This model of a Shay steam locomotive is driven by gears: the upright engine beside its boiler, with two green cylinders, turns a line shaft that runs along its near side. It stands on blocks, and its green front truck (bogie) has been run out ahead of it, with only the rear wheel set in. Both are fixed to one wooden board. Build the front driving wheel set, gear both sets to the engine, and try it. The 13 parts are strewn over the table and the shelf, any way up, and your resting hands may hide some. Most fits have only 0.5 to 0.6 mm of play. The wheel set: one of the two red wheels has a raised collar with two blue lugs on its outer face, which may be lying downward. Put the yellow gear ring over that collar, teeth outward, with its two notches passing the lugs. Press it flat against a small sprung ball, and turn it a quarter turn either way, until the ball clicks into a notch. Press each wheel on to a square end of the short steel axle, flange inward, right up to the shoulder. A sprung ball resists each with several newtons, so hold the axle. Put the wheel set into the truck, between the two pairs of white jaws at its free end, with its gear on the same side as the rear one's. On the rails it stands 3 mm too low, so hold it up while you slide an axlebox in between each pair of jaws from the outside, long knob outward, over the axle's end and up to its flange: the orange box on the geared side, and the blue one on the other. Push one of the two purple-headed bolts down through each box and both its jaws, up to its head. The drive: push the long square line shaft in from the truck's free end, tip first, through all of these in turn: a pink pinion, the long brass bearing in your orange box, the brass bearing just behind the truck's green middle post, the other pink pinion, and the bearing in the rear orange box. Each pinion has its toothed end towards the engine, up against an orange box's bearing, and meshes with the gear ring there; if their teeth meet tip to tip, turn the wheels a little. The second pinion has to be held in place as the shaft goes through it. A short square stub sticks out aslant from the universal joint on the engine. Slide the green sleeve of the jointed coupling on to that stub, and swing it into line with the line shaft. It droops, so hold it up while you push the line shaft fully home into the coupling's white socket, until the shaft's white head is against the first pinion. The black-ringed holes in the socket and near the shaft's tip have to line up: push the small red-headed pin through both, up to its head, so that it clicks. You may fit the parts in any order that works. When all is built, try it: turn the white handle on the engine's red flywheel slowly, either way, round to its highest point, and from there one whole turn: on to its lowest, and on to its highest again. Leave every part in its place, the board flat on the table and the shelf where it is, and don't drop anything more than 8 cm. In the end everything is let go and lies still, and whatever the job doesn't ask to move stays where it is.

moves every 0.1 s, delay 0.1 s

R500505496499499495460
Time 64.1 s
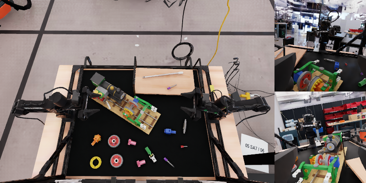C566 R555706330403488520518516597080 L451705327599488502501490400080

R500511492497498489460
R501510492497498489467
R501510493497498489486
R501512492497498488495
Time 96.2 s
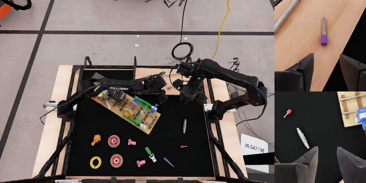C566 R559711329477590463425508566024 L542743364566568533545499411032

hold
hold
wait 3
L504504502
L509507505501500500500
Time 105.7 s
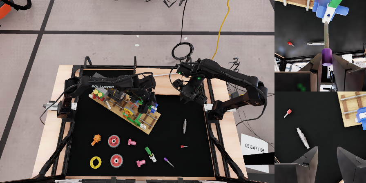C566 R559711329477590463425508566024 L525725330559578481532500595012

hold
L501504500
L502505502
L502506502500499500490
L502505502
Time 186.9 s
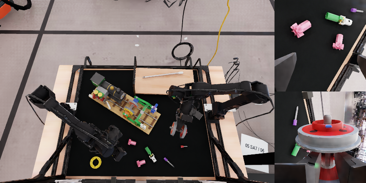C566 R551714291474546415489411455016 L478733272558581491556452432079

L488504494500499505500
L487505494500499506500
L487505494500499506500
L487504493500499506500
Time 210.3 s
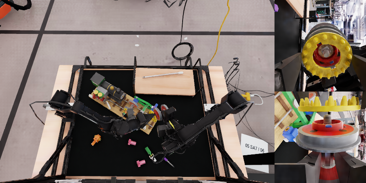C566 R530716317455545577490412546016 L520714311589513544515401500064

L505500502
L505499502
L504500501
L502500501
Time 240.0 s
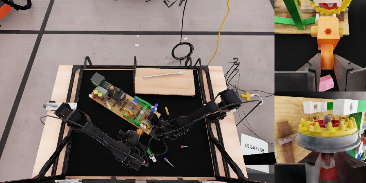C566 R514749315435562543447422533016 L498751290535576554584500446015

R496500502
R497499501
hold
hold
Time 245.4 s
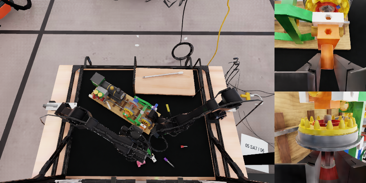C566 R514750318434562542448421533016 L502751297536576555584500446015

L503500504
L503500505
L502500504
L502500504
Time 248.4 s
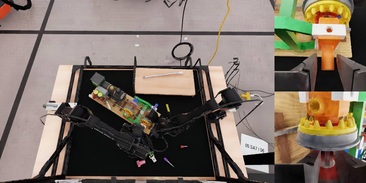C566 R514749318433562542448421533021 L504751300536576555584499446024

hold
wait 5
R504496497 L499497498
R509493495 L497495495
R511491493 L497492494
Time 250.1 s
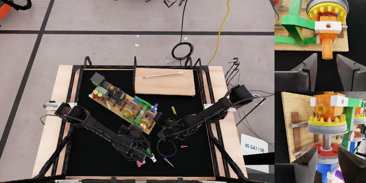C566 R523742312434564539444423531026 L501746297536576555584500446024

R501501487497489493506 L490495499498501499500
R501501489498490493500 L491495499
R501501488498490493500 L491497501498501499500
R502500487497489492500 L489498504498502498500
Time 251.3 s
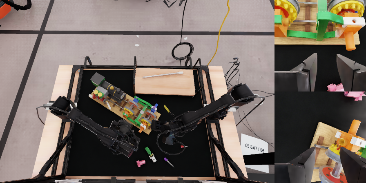C566 R525744298447585505416447509031 L490744300543577546580490441024

R502502487497489492500 L488499505498501498500
R501500488497490493500 L490499505
R502501490498491493500 L491499505499502499500
R501500490497491494500 L489499506498502499500
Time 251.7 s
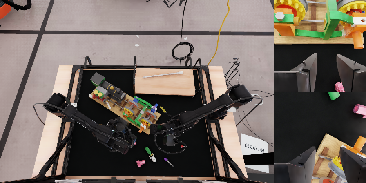C566 R526744293456590494410456499031 L485743302546577544579487440024

R502501488497490493500 L487500506498503498500
R501501492498493496500 L492499504
R500500496499496497500 L492499504499501499500
R500500496499496497500 L489498505498502499500
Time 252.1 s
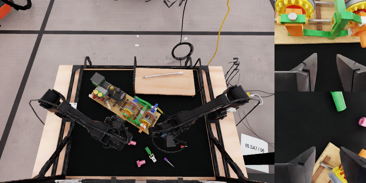C566 R526745290464592488408462491031 L481743304548577541577484438024

R500500495498495496500 L487498506498502499500
R501501494498495496500 L487497506498502499500
R501500494498495497500 L486498507499502499500
R501500495499495497500 L486499507499502499500
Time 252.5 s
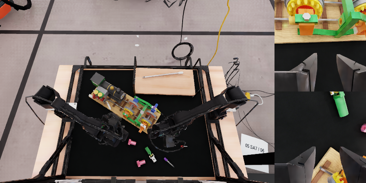C566 R527745288470594483407467486031 L476742306551578537575482437024

R501500495499496497500 L490499505
R500500496499497497500 L490497503499502499500
R500500496499496498500 L489494503
R500500496499496498500 L487494504499502500500
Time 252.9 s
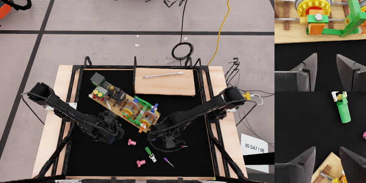C566 R527745286474594481406470481031 L472741308552577536574480435024

R501500495499496497500 L487494503
R501500495499496497500 L487494503499502500500
R500500495499496497500 L487494503500502500500
R500500495499496497500 L487494503500502500500
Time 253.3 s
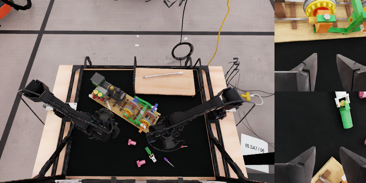C566 R527745284479595478407474476031 L467738310554578533572479434024

R500499496499496498500 L488495503500502500500
R501500496499496498500 L489492501
R501501496499496497500 L489490499500502501500
R501501495498496497500 L489490498
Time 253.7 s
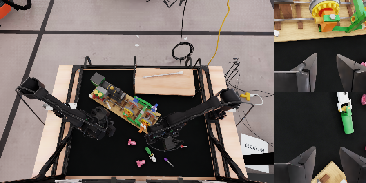C566 R528745283484596475407477471031 L462734310554578532570479432024

R500500495498496497500 L490489497501501500500
R500500495499496497500 L490489497501501501500
R500500496499496497500 L490489497
R501500496499496498500 L490489498500501501500
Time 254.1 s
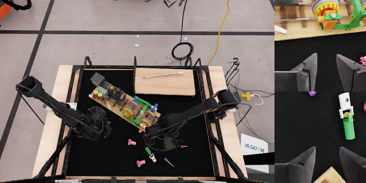C566 R528745281489596473408480467031 L458731309554578532569481431024

R501500496499496498500 L491490497
R500499496499496497500 L492489497501501501500
R500499495499496497500 L493488495
R501500495499496497500 L493488495501501501500
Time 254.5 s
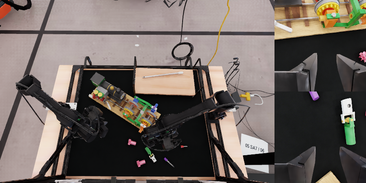C566 R528745280494596471409483462031 L455727308553579532569482429024

R501500496499496498500 L492488494
R500500496498496497500 L492488494501501501500
R500500495498496497500 L492488494
R501500495499496497500 L493488494501500501500
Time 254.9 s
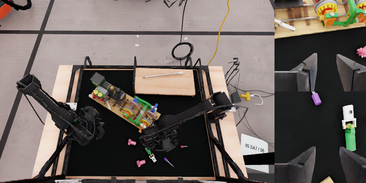C566 R529746278499595469411486457031 L452722306553579532568484428024

R501500496499497498500 L494490495501500502500
R501500495499496497500 L494490494
R500500494498494496500 L494489494501500501500
R500500494498494496500 L493488493502501501500
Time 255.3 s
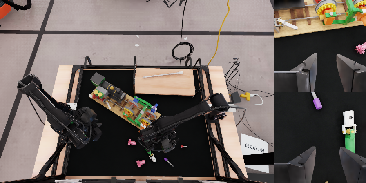C566 R529746276505594468413488453031 L449717303551579533568486428024

R502500493498494496500 L494488493502501501500
R502500493498494496500 L494489493
R501500495499496497500 L496492496501500501500
R502500493498493495500 L498496498
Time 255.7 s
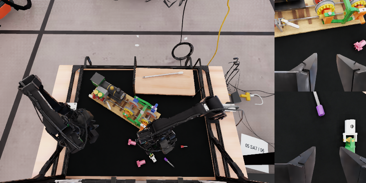C566 R530746273514593466417492445031 L446712301551579534567488427024

R503500490498490493500
R502500490497490493500
R503501490498491493500
R502501491498492494500
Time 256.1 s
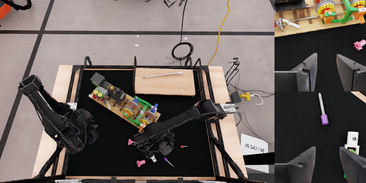C566 R530746270525590465423497437031 L446712301550579534567489427024

R502500492498492495500
R502500493498493495500
R500500495499496497500
R501502497499498498500
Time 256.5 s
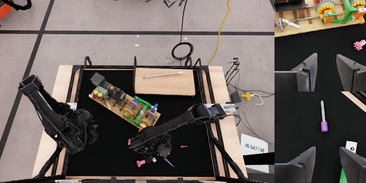C566 R531746267535587466429501429031 L446712300550579535567489427024

R502503497
R502504497499499499500
R502504497500498499500
R502504497
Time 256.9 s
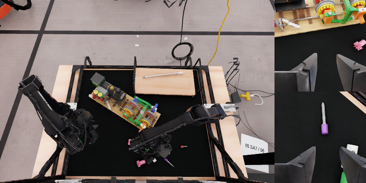C566 R532748266537586466431501428031 L446712300550579535567489427024

R502503497500499499500
R502503497
R502504497499499499500
R502504497
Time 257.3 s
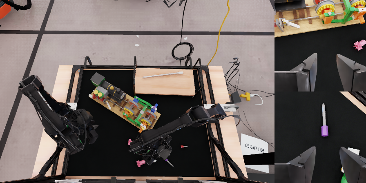C566 R533749265538586466432502427031 L446712300550579535567489427024

R501504497499499499500
R501503497
R502503497500499499500
R502503498
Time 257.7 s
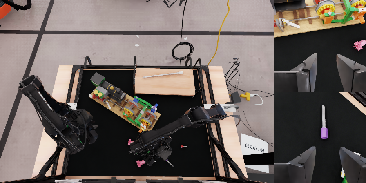C566 R533751264540585466433502426031 L446712300550579535567489427024

R501502499
hold
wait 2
R502504498499499501500
R505510497
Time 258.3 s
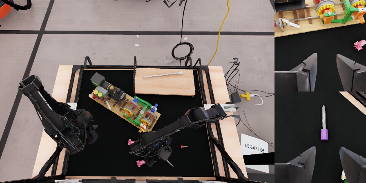C566 R534751264541585467433503426031 L446712300550579535567489427024

R508513496
R507510496499500501500
R506509497
R505511496
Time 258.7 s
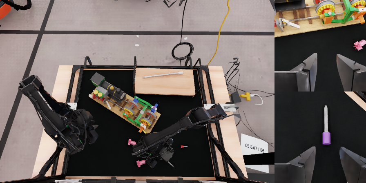C566 R537756262539585466434500425031 L446712300550579535567489427024

R506512495
R505509496
R504508496
R505510496
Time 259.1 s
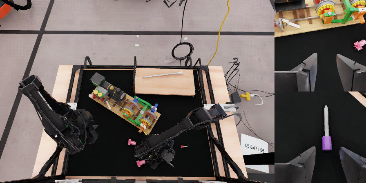C566 R539760261539585466434500425031 L446712300550579535567489427024

R504509496
R503505497
hold
R500500500500500500475
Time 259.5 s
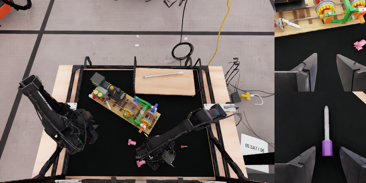C566 R540762259539585466434500425031 L446712300550579535567489427024

R500500500500500500475
R500500500500500500485
R501500500500500500495
R500500500500500500495
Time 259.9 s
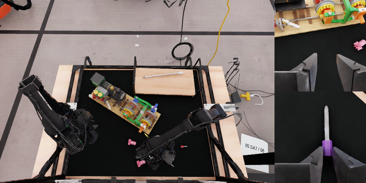C566 R540762259539585466434500425012 L446712300550579535567489427024

R500500500500500500495
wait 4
R500494500
R501489501
R500485500
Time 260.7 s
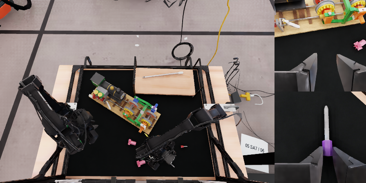C566 R540760259539585466434500425012 L446712300550579535567489427024

R499489500
R500490500
R500487500
R500484500
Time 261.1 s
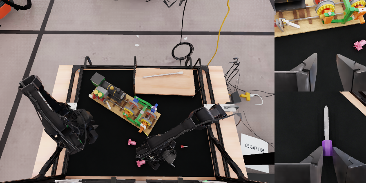C566 R540756259539585465434500425012 L446712300550579535567489427024

R499490500
R500496500
R500499500
hold
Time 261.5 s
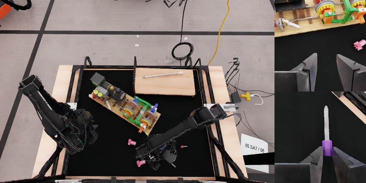C566 R540753259539585465434500425012 L446712300550579535567489427024

hold
hold
hold
R496497504503500503490
R493494509506501506490
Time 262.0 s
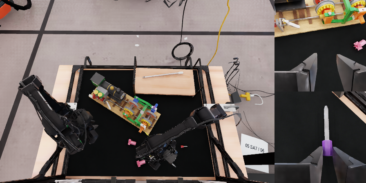C566 R539753260538586466434500425012 L446712300550579535567489427024

R492492511507501508490
R493494510507501507490
R493494510507501506490
R492493510507501507490
